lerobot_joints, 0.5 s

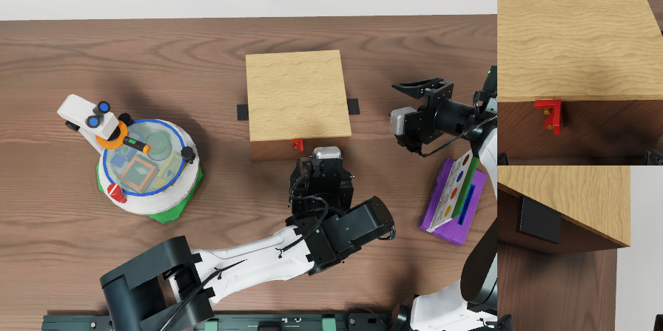R joints -18 99 66 -22 -53 -115, 420 -249 180, 59 64 -49, 60 7 80, 60. L joints -69 107 67 -13 -59 -48, 294 -84 169, 91 4 -41, 4 -100 0, 60. Camera 19 23 914, 35 2 -94, 0 -100 -2
{"right_j1.pos": -17.7, "right_j2.pos": 98.5, "right_j3.pos": 65.7, "right_j4.pos": -22.1, "right_j5.pos": -53.0, "right_j6.pos": -115.3, "right_grip.pos": 66, "left_j1.pos": -68.7, "left_j2.pos": 107.2, "left_j3.pos": 67.1, "left_j4.pos": -13.0, "left_j5.pos": -58.8, "left_j6.pos": -48.2, "left_grip.pos": 66}

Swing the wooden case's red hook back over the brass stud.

{"right_j1.pos": -17.8, "right_j2.pos": 97.4, "right_j3.pos": 64.8, "right_j4.pos": -22.0, "right_j5.pos": -54.3, "right_j6.pos": -115.6, "right_grip.pos": 66, "left_j1.pos": -68.8, "left_j2.pos": 107.3, "left_j3.pos": 66.9, "left_j4.pos": -13.2, "left_j5.pos": -58.9, "left_j6.pos": -48.4, "left_grip.pos": 66}
